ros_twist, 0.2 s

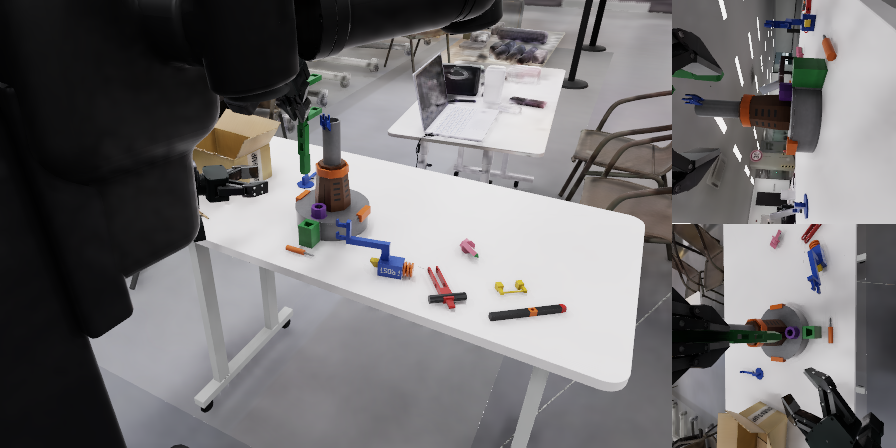R 391 36 308, 51 7 -86, -9 100 3, 12. L 375 137 143, 82 -57 -8, 56 82 -4, 79. Camera -345 -555 631, 70 48 -52, 56 -83 -1

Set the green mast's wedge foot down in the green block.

right_twist: {linear: {x: -0.004, y: -0.008, z: -0.083}, angular: {x: -0.03, y: -0.02, z: 0.00}}
right_gripper: {position: 0.000}
left_twist: {linear: {x: 0.000, y: 0.000, z: 0.000}, angular: {x: 0.00, y: 0.00, z: 0.00}}
left_gripper: {position: 0.079}
